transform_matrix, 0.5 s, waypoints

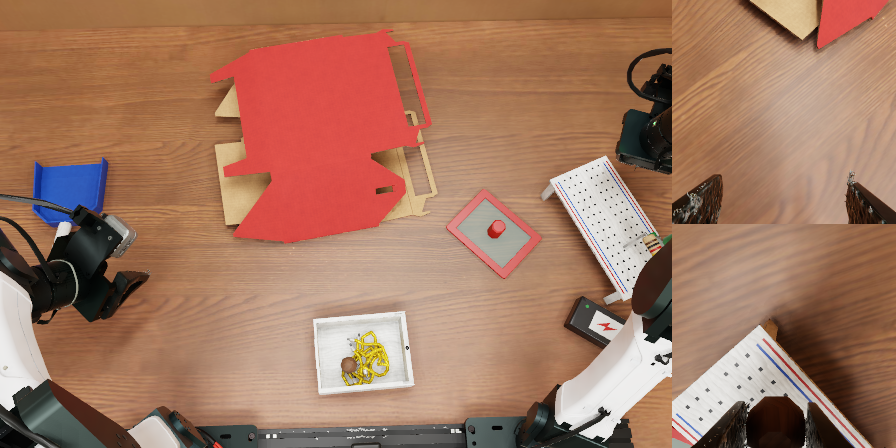R 402 -424 125, 17 -6 -98, -33 -95 0, 23. L 251 325 136, 42 -43 -80, -69 -73 3, 60. Camera 29 36 910, 33 -1 -94, -3 -100 0
right matrix: 0.930 -0.325 0.173 0.402 -0.321 -0.946 -0.057 -0.424 0.182 -0.003 -0.983 0.125; gripper: 0.023
left matrix: 0.592 -0.686 0.423 0.251 -0.535 -0.727 -0.431 0.325 0.603 0.029 -0.798 0.136; gripper: 0.060

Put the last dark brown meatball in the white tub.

right matrix: 0.975 -0.172 0.140 0.327 -0.167 -0.985 -0.047 -0.298 0.146 0.022 -0.989 0.132; gripper: 0.020
left matrix: 0.558 -0.694 0.454 0.257 -0.533 -0.720 -0.445 0.321 0.636 0.006 -0.772 0.144; gripper: 0.061
